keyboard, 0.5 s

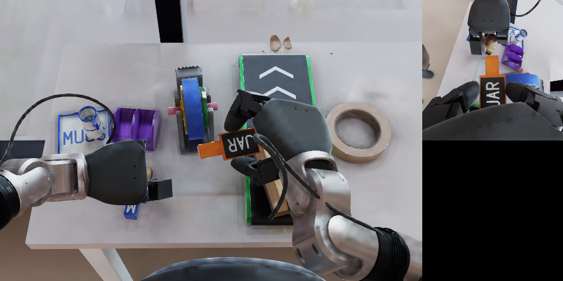R 34 517 298, -59 77 23, -19 -41 89, 32, tips -12 57 127, -13 98 125, -47 34 57. L -111 652 305, 4 97 23, 99 -1 -15, 33, tips 26 57 121, 30 98 126, 51 33 44. Camera 694, 0 86 51, 100 0 0

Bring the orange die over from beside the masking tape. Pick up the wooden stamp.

R> a45 f99 s1 k16 q12 l4 x32 L> a6 f15 s2 i2 e17 l3 x33
